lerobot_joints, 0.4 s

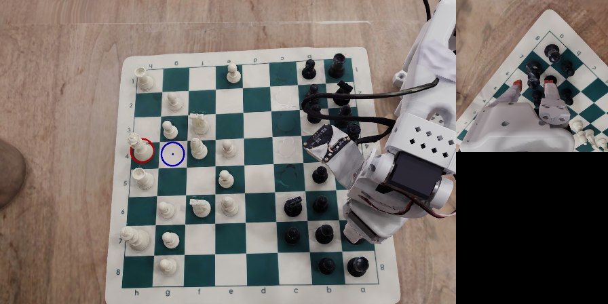R joints -61 -1 16 77 -19, 96 165 64, 1 -3 -100, 77 64 -1, 28. Camera 201 262 558, 8 -35 -93, -100 3 -10
{"j1.pos": -61.4, "j2.pos": -0.9, "j3.pos": 15.7, "j4.pos": 76.7, "j5.pos": -18.9, "grip.pos": 24}

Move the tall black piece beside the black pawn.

{"j1.pos": -61.3, "j2.pos": 2.9, "j3.pos": 20.6, "j4.pos": 66.5, "j5.pos": -18.8, "grip.pos": 16}
